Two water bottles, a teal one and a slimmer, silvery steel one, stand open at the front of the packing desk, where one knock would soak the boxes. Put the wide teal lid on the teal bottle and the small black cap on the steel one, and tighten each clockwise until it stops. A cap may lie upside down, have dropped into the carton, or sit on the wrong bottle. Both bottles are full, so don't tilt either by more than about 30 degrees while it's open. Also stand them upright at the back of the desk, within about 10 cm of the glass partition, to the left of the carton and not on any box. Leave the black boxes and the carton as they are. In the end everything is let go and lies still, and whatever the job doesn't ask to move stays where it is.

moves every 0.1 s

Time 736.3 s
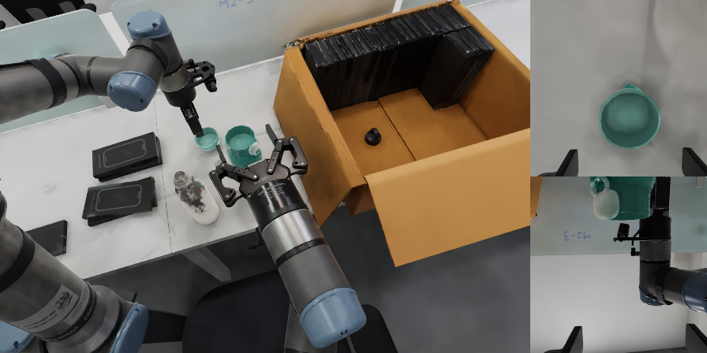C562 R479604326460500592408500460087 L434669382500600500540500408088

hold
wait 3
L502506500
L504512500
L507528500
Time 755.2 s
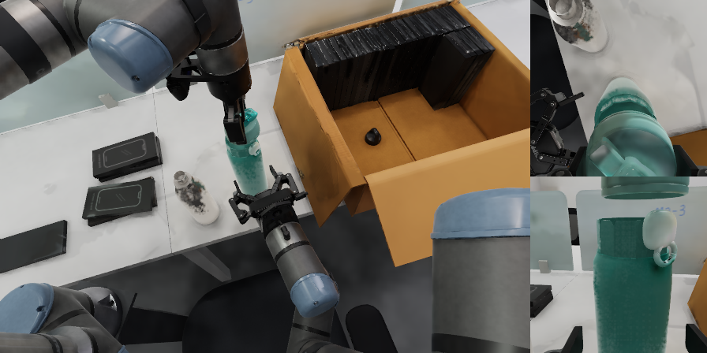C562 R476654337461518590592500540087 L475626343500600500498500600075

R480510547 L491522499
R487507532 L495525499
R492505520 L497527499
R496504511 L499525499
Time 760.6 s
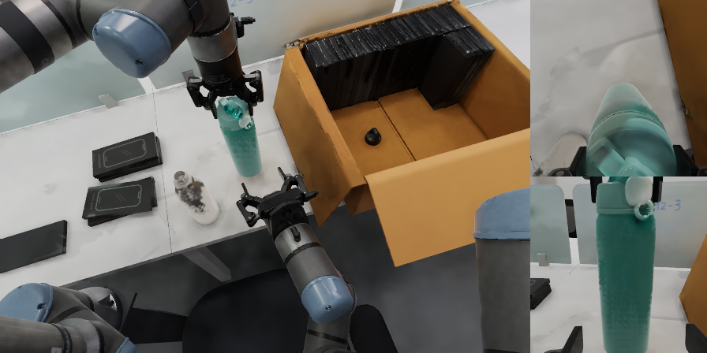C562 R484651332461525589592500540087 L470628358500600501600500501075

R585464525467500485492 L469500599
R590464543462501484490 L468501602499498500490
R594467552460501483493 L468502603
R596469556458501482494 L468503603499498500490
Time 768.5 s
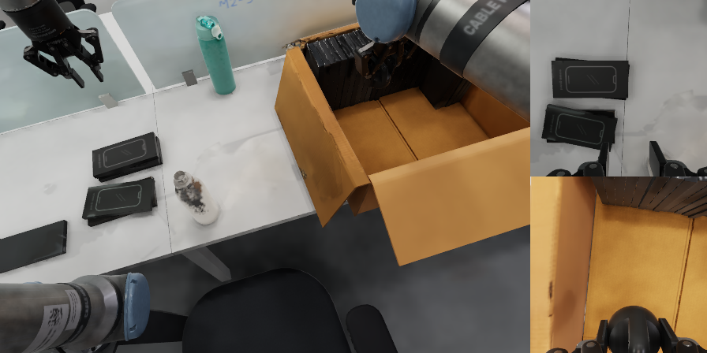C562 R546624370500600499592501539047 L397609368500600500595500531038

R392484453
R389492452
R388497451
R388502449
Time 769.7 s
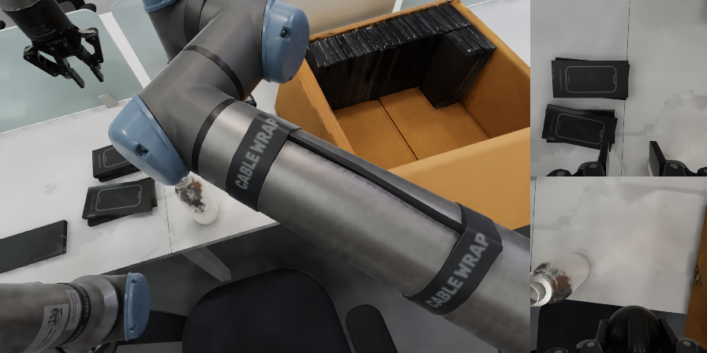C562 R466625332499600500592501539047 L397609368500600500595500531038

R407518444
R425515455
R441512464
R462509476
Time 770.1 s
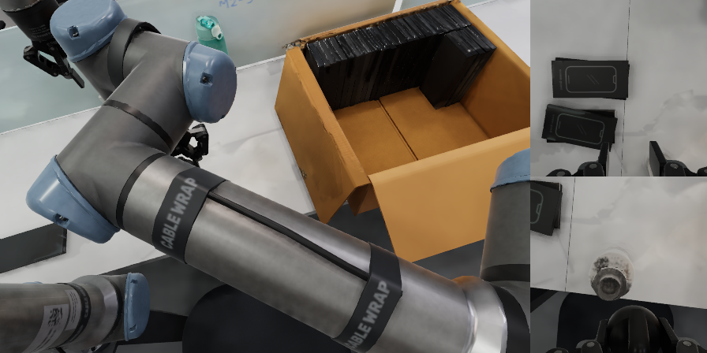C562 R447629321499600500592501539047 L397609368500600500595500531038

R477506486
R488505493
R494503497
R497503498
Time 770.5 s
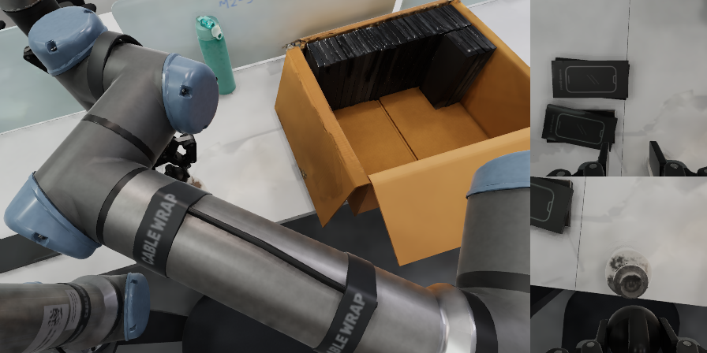C562 R443629318499600500592501539047 L397609368500600500595500531038

R499502499
R500502500
hold
hold
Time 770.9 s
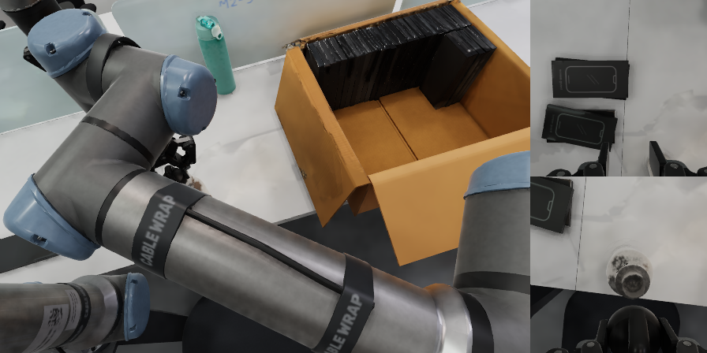C562 R442630318500600499592501539047 L397609368500600500595500531038

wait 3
R498502506
R496503512
R494508520
R491512527
R493515523
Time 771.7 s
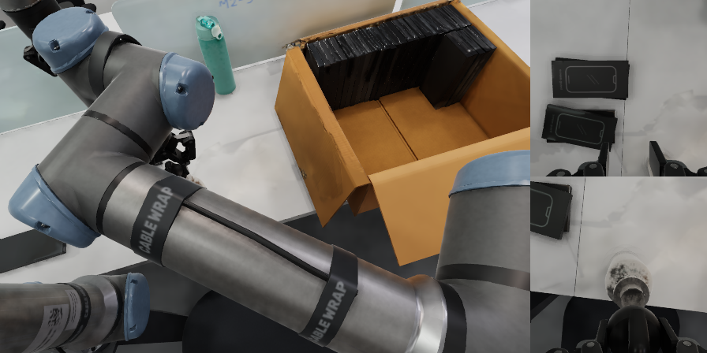C562 R441632322500600499592500539047 L397609368500600500595500531038

R495518517
R497519510
R498519505
R499518503
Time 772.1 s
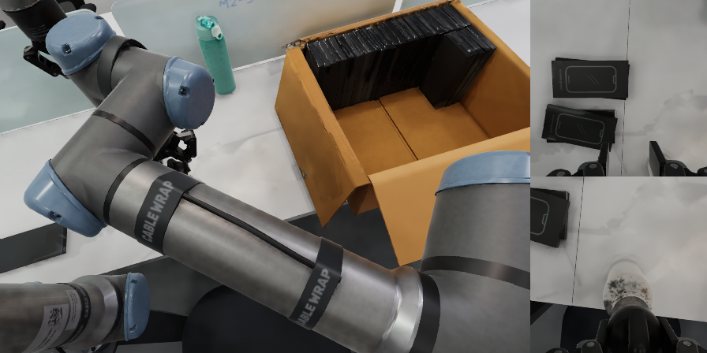C562 R440636325500600499592501539047 L397609368500600500595500531038

R500518501
R500512501501500499517 L507498503
R500507500501500500517 L513497506
R500502500501500500517 L529492514
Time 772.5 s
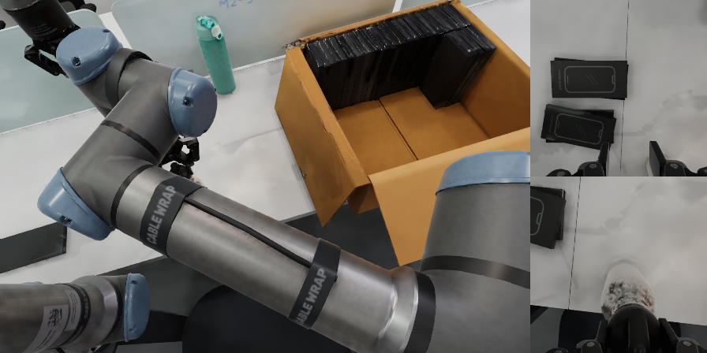C562 R440640326500600500592500539049 L398608368500600500595500531038

R499500499500500500517 L543488520
R499492499500500500513 L564483523
R499484499 L580480523
R499468499 L588482502
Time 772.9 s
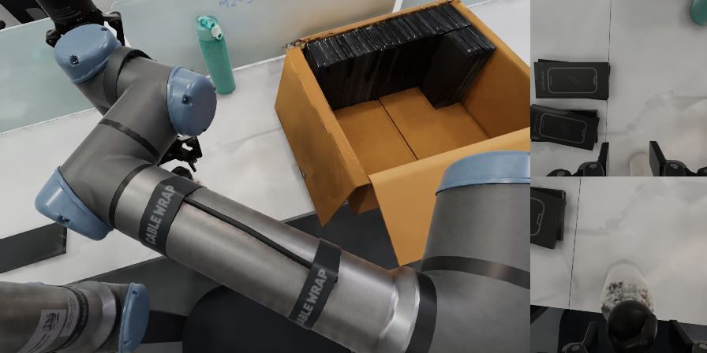C562 R440638326500600500592500539064 L412604373500600500595500531038

R500455498501500500500 L592486481
R501457489510500504509 L579494451
R509467480517500508509 L556498454
R515475464530500514509 L542504437
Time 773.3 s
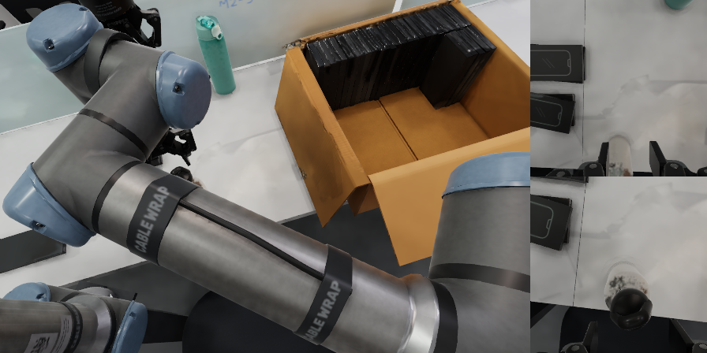C562 R440629324498600507592499539068 L431602366500600500595500531038

R517483465529500514509 L526505451
R519505461539500518508 L521509437
R518512468535500516507 L514507452
R518528466543500520507 L514510438
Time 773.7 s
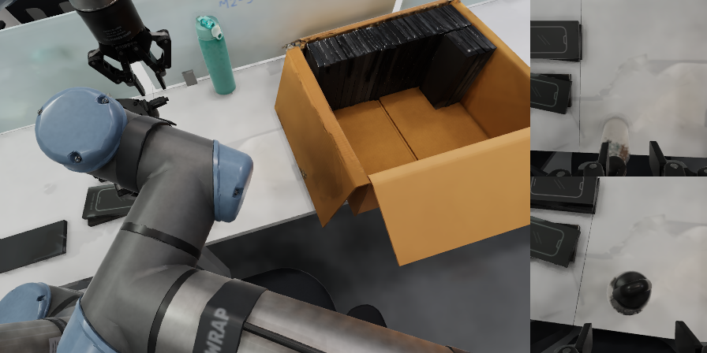C562 R443629315486593535592499540077 L436603352500600500595500531038

R517525472537500517507 L510508452
R513539478543500520500 L512510438
R512535484536500517500 L509508452
R507544488540500519500 L511511438
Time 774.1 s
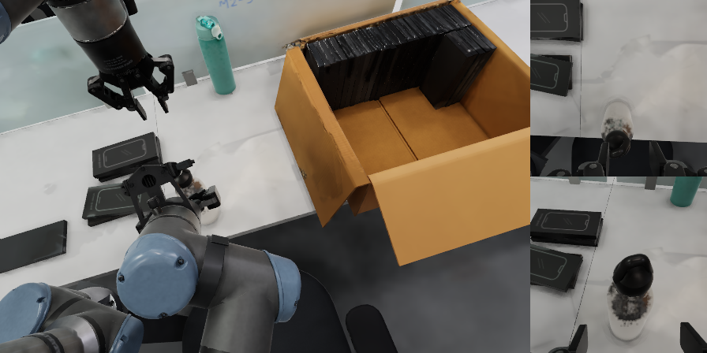C562 R446637310473572563592499540080 L439605339500600500595500531038

R510540490536500517500 L508509452
R509548491540500518506 L508519452
R508548491540500518506 L508529453
R510542493534501515506 L506526465
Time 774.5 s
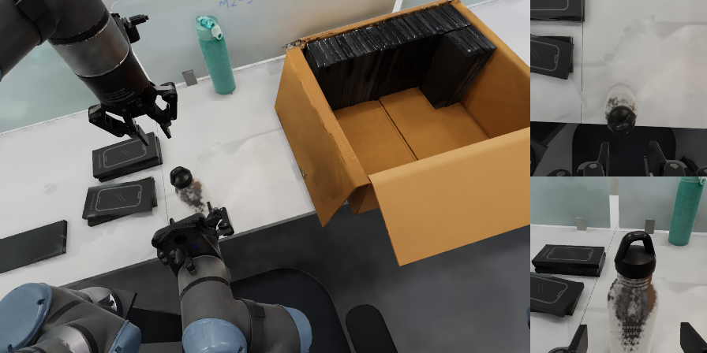C562 R446647308464544582591500540083 L441609327500600500595500531038

R510537493529501513507 L505527475
R510534494525501512500 L503527485
R509525496518501508500 L502521492
R506516497511501505500 L501515496
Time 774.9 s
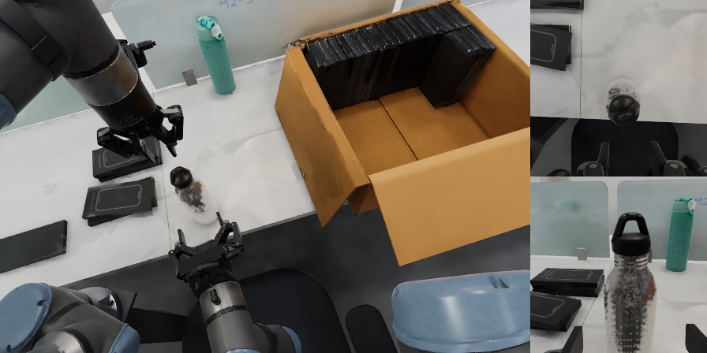C562 R448655307461522590592500540087 L441615322500600500595500531038

R504509498506501503500 L500509498
R502505499503500501500 L500504499
R501502499
hold
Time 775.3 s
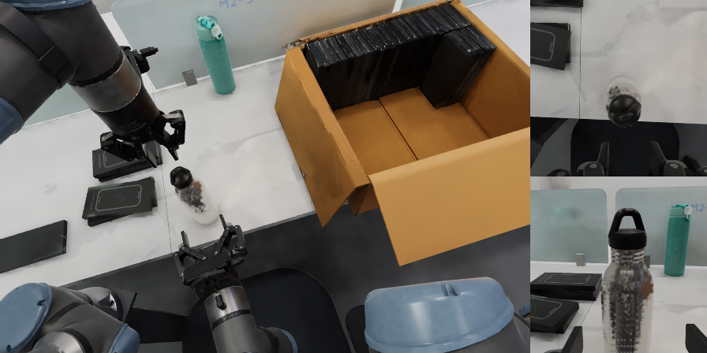C562 R448657307461518590592500539087 L441617322500600500595500531038

hold
hold
hold
hold
L500501501500506500500
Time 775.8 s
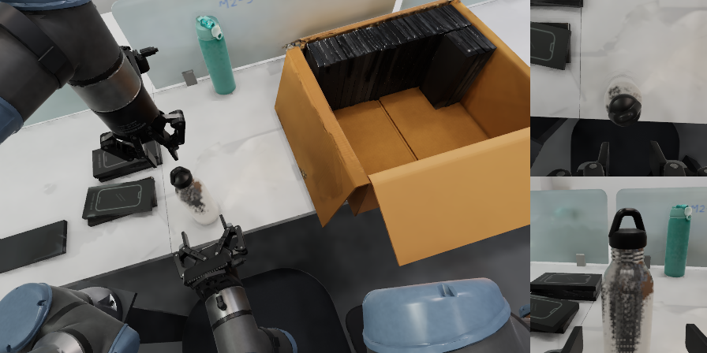C562 R448657307461517590592499540087 L441617322500600500595500531038

L500503501500511500500
L499509502500526500500
L499514504500538500500
L498522505500555500500
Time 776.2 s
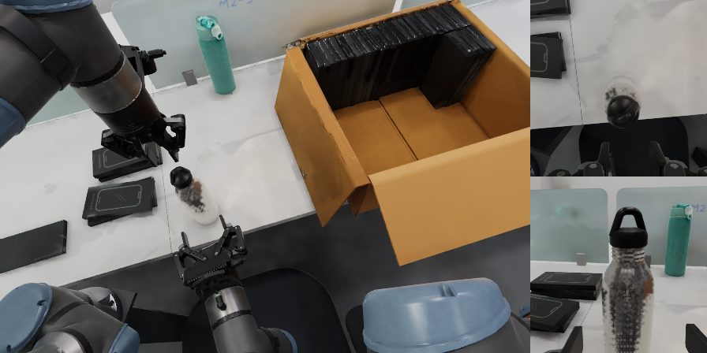C562 R448657307461517590592499540087 L441618322500600500599500513038

L497526506500568500500
L496530507500576500500
L496531507500579500500
L497535506500565500500
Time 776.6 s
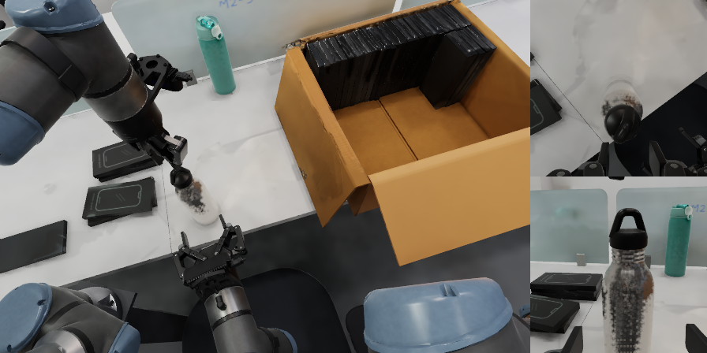C562 R448657307461517590592499540087 L441624323500600500593500462038

L497538504499551500500
L498535503499533500500
L499531501499519500500
L499522501500510500481
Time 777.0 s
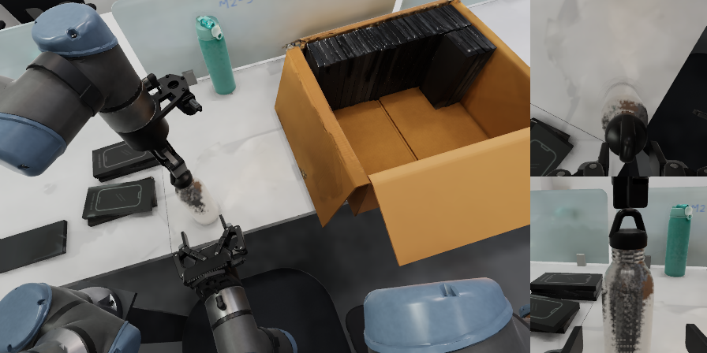C562 R448657307461517590592500540087 L440632324500600500570500428038

L499515500500504500481
L499509500500512500481
L499506500500520500490
R496502507 L499504500500540500494
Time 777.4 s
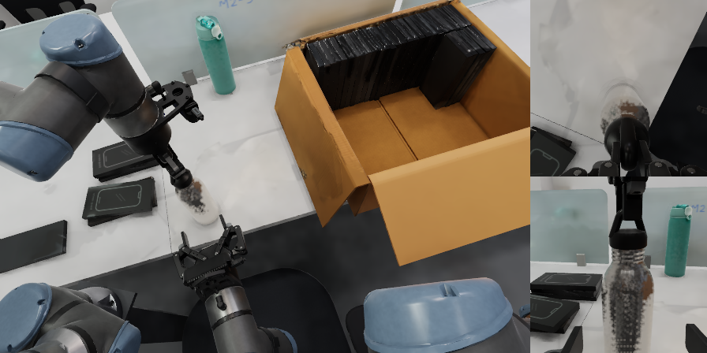C562 R448657307461517590592500540087 L440635324500600500565500424019

R493503514 L500503500500557501500
R485507532 L500502500500572501500
R478510547 L500502500500582501500
R474512557 L500502500500587500500
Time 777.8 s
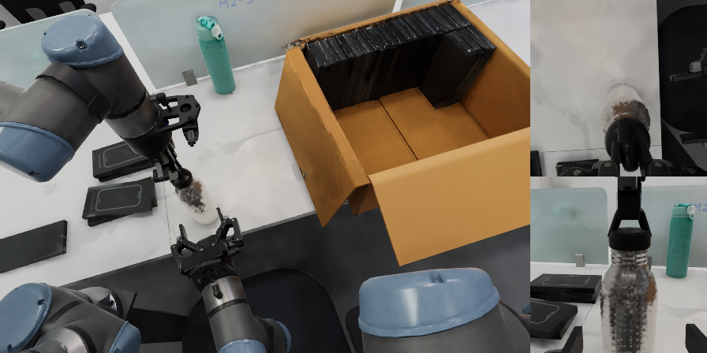C562 R445658313461517590592500540087 L440635324500600500512500401020

R472513562 L500502500500590500500
R475512555 L500502500500591500500
R479510547 L499502500500591500500
R486507532 L499502500500580500500
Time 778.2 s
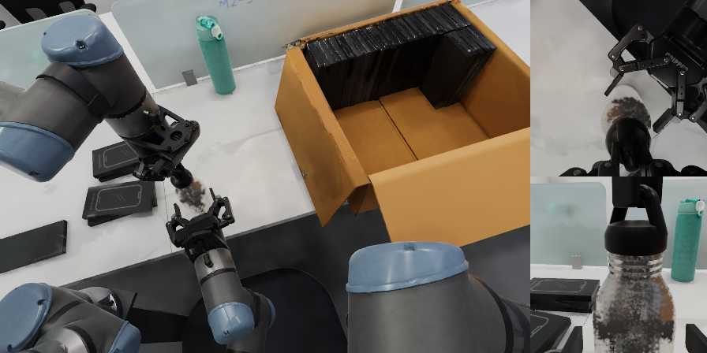C562 R440661326461517590592500540087 L440635324500600500444500417020

R491505520 L499502500500570500500
R495503511500500500460 L499502500500550500500
R497502505500500500460 L499501500500531500500
R498502502500500500460 L499501500500517500500
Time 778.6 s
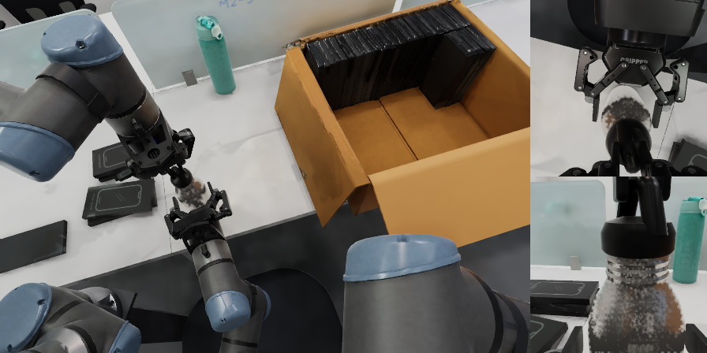C562 R438661330461517590592500540080 L440635325500600500413500451020

R499501501 L499501500500508500500
R499501501500500500460 L500501500500510500481
R500501500500500500460 L500501500500514500481
R500501500500500500460 L500501499500519500481
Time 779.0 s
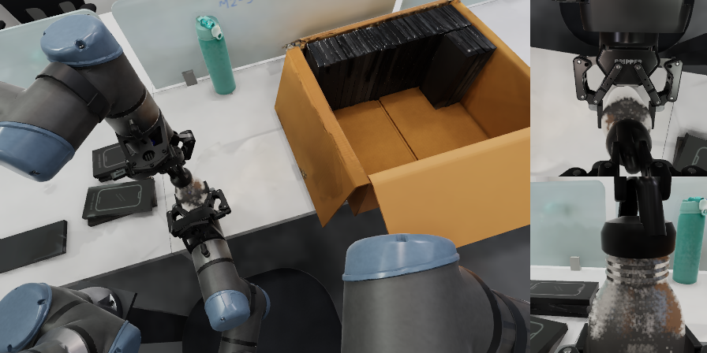C562 R438661330461517591592500540073 L440635325500600500409500458020

L500501499500523500490
L500502499500518500483
L500502500500513501483
L500502500500507501482
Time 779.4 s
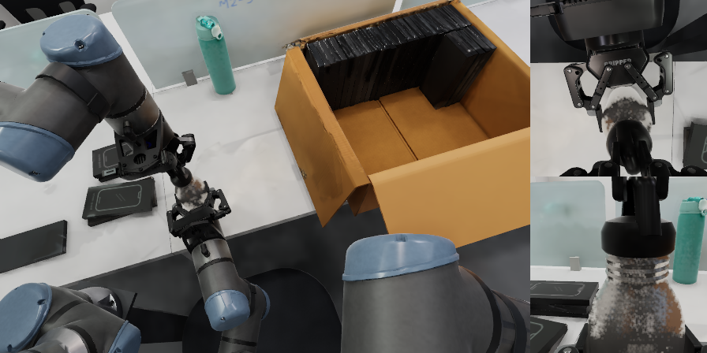C562 R438661330461517591592500539073 L440635325500600501403500474020

L500502500500504501490
hold
hold
hold
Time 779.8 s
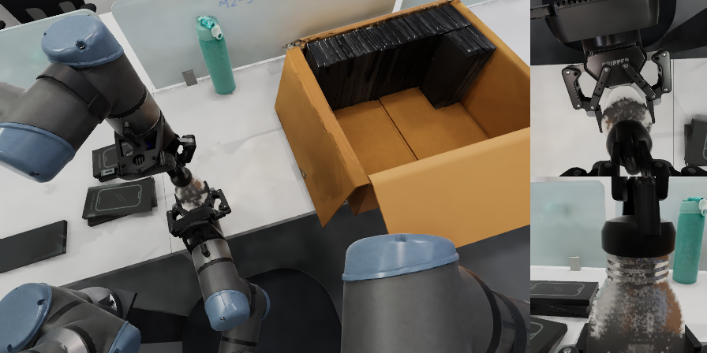C562 R438661330461517591592500539073 L440635325500600501403500477020

hold
hold
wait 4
R500501499500500500515 L499502499499490500490
R500501499500500500515 L499502499499481500490
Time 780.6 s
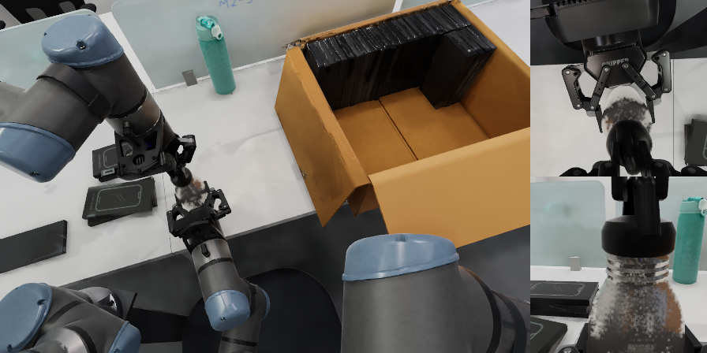C562 R438661330461517591592500539072 L440635325500600501403500476019

R500501499500500500515 L499502499499481500490
R500501499500500500515 L499501499499485500490
R503499493500500500512 L499495500500491500483
R506497487 L499488501500495500486
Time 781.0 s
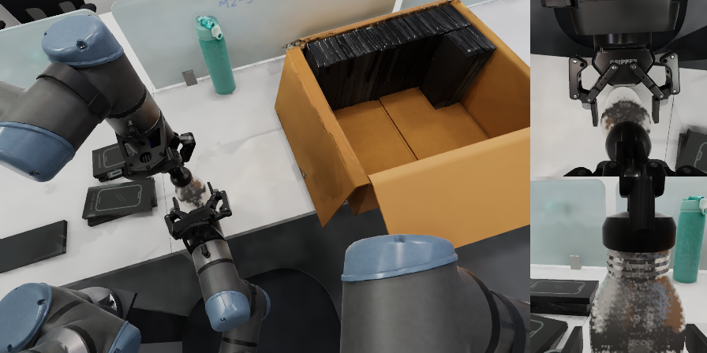C562 R438662330461517590592499540087 L440635324500600500407500464014

R513493470 L497478511500497500487
R520488456 L494468522500498500487
R525485444 L488472544
R529484437 L482479563
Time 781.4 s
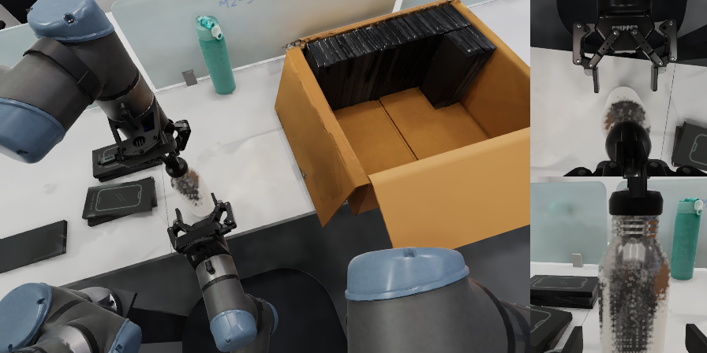C562 R441661322461517590592499540087 L439630328500600500407500462014

R526485444 L477487580
R522487453 L473493591
R515490468 L471496597
R509493480 L470498600
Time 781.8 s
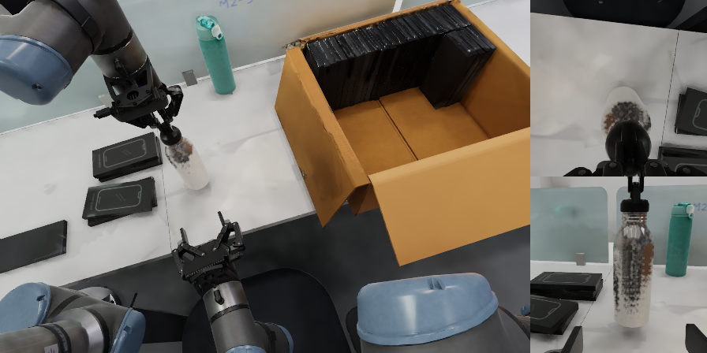C562 R447659309461517590592499540087 L434627347500600499407500462014

R505494490 L469499601
R503496495 L469500602
R501497498 L469500602
R500498500 L469501603
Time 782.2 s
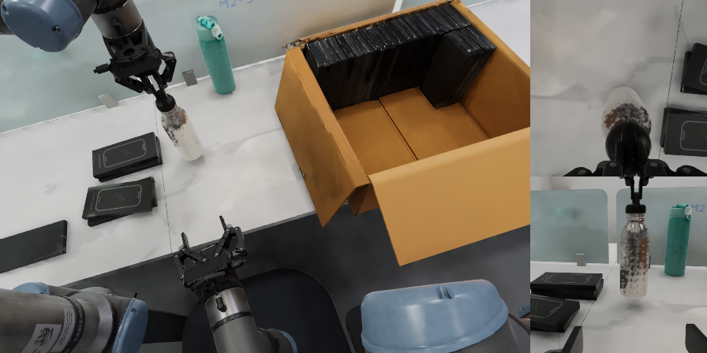C562 R448657306461517590592500540087 L426626374500600499407500462014

R499499502 L469501603
R499500502 L469501602
R499500502 L469501602
R499500502 L469501601
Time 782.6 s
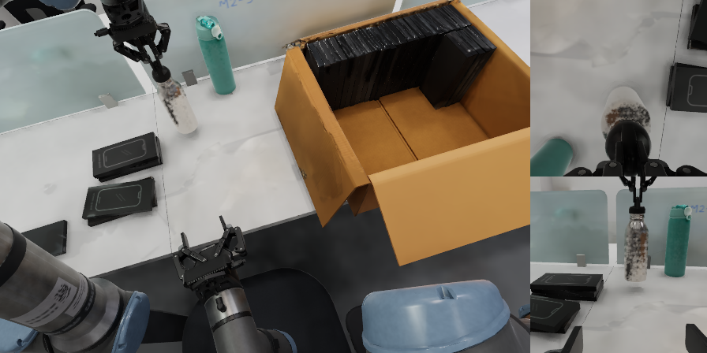C562 R448657306461517591592500540087 L420626396500600500407500462014

L469501601
L470501600
L473507588
L477513576
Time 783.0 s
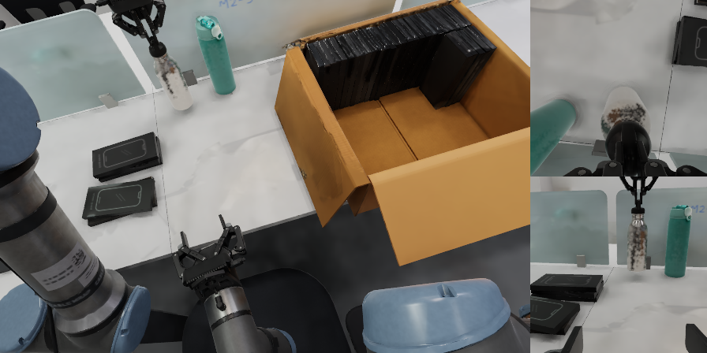C562 R448657307461517591592500540087 L413627422500600500407500462014

L483521553
L489527533
L494526518
L497523510
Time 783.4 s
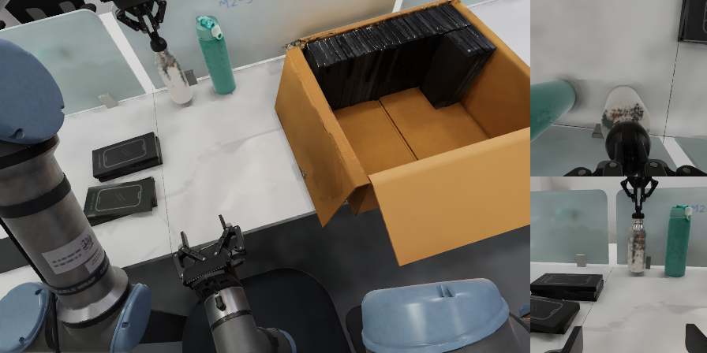C562 R448657307461517591592500540087 L410632432500600500407500462014

L498516505
L499512502
L499507501
L499504501
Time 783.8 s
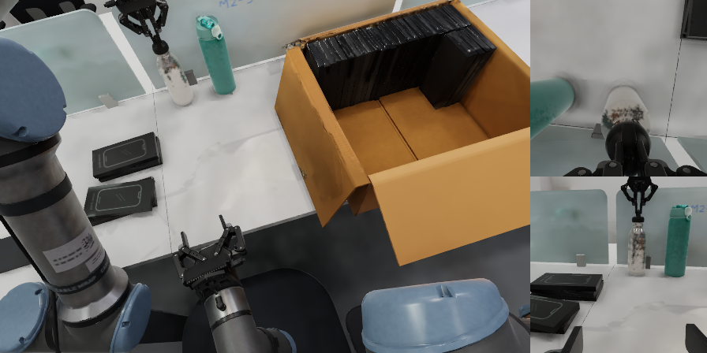C562 R448657307461517591592500540087 L410634433500600500407500462014

L499503501
L499502501
L499502501
hold
hold
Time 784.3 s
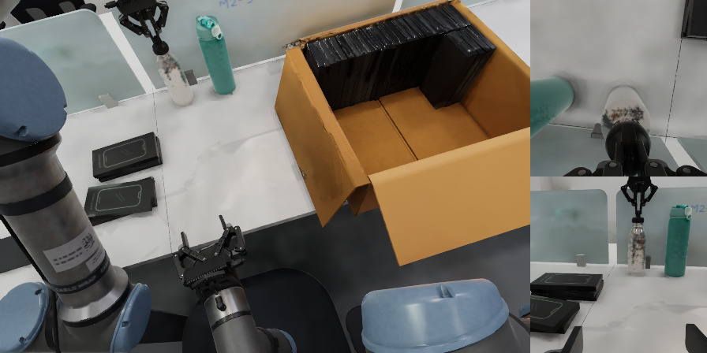C562 R448657306461517591592500540087 L409635433500600500408500462014

L500500500500500500525
L500500500500500500525
L500493499500500500525
L500485499500500500525
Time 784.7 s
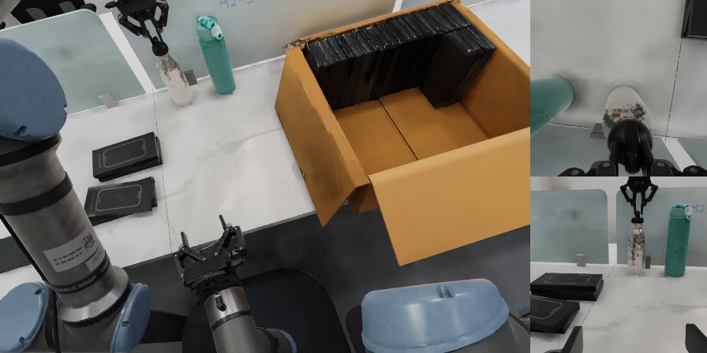C562 R448657306461517591592500540087 L409635433500600500408500461029

L501467496500500500520
L502450494500500500506
L508439475501500500525
L513433457501500500525
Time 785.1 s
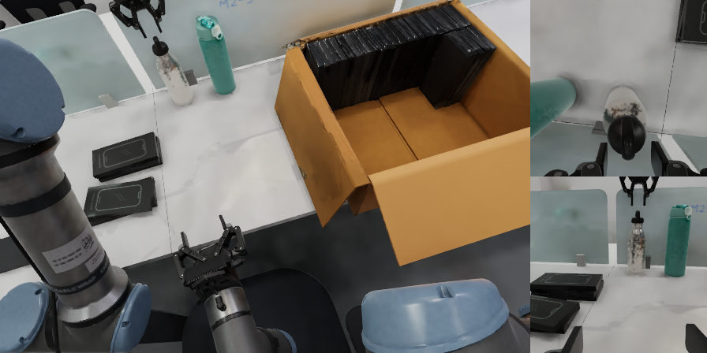C562 R448657306461517591592500540087 L410626431500600499408500461042

L517437444501501500540
L519443437500501500539
L517456444500501500533
L514466453500500500524
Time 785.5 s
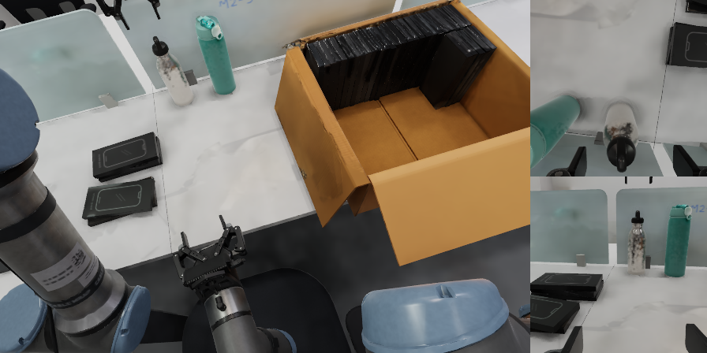C562 R448657306461517591592500540087 L414612418500600500408500462079

L510478468500500500512
L507486480500500500507
L504492488
L503495494
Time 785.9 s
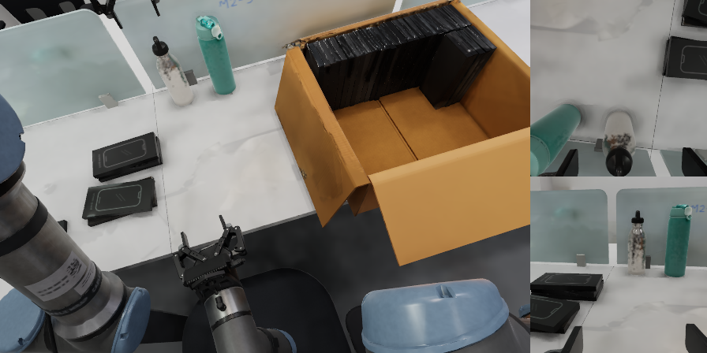C562 R448657306461517591592500540087 L415608412500600500408500461088

L502497496
L501498497
L501498498
hold
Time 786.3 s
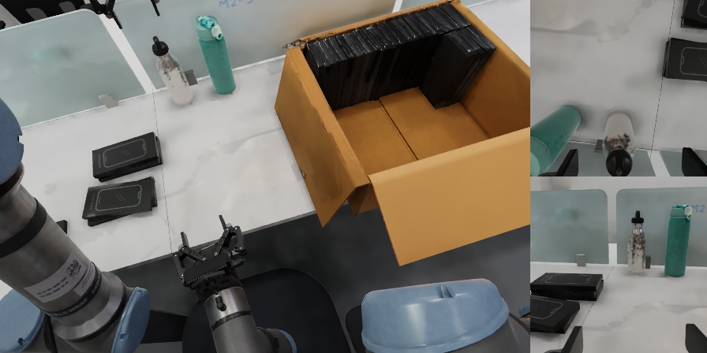C562 R448657306461517591592500540087 L416608411500600500408500461088

hold
hold
hold
hold
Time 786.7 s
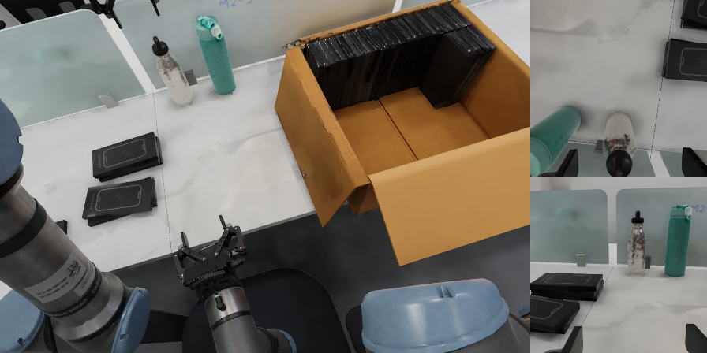C562 R448657306461517591592500540087 L416608411500600500408500462088

hold
hold
hold
hold
